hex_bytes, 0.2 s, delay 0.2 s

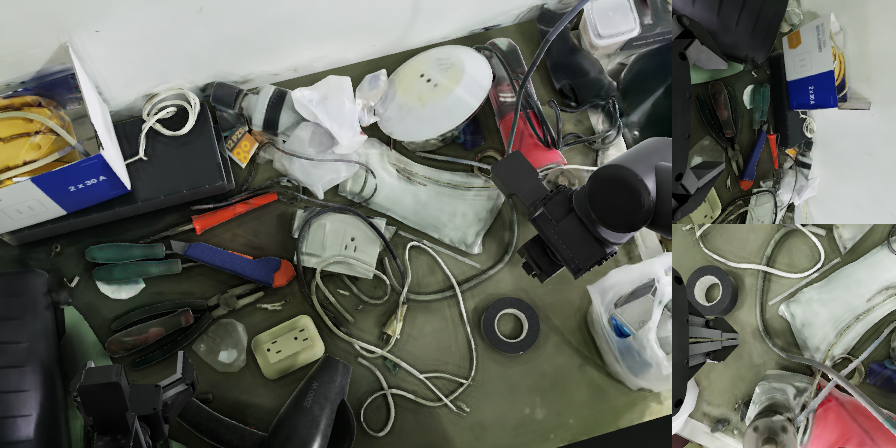R 285 1150 254, 1 100 -1, 82 0 58, 3. L -250 1065 119, -9 59 80, 99 0 11, 107. Camera 1199, 0 96 26, 100 0 0

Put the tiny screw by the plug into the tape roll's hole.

69755880D8008015D5FFF800800800800800800000
